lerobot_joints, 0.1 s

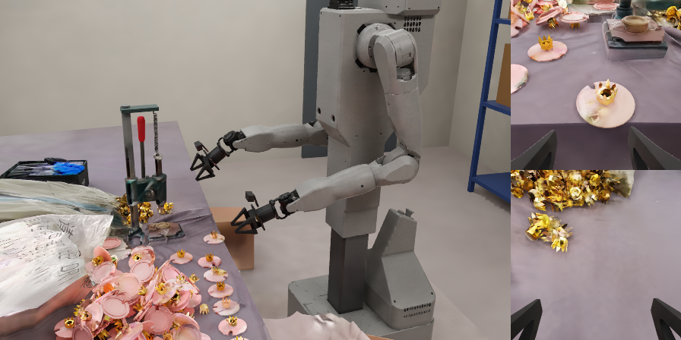R joints 7 -8 0 98 -1 -39 0, 591 -279 120, 79 -6 -62, 1 -99 11, 89. L joints -14 3 -12 -88 2 3 -8, 540 124 48, 94 -6 -33, -7 -100 -1, 56. Torso joints -205. Base. Camera 1050 1800 906, -31 -89 -34, -94 33 0
{"right_j1.pos": 6.6, "right_j2.pos": -7.5, "right_j3.pos": -0.2, "right_j4.pos": 97.7, "right_j5.pos": -0.6, "right_j6.pos": -39.3, "right_j7.pos": 0.2, "right_grip.pos": 99, "left_j1.pos": -14.0, "left_j2.pos": 2.6, "left_j3.pos": -12.0, "left_j4.pos": -87.7, "left_j5.pos": 2.0, "left_j6.pos": 2.8, "left_j7.pos": -8.1, "left_grip.pos": 62, "t1.pos": -205.0, "forward.pos": 0.0, "left.pos": 0.0, "turn_left.pos": 0.0}

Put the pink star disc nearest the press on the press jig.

{"right_j1.pos": 6.6, "right_j2.pos": -7.5, "right_j3.pos": -0.2, "right_j4.pos": 97.7, "right_j5.pos": -0.6, "right_j6.pos": -39.3, "right_j7.pos": 0.2, "right_grip.pos": 99, "left_j1.pos": -13.6, "left_j2.pos": 2.7, "left_j3.pos": -13.0, "left_j4.pos": -86.7, "left_j5.pos": 2.8, "left_j6.pos": 1.6, "left_j7.pos": -9.2, "left_grip.pos": 62, "t1.pos": -205.0, "forward.pos": -0.2, "left.pos": 0.0, "turn_left.pos": 0.0}
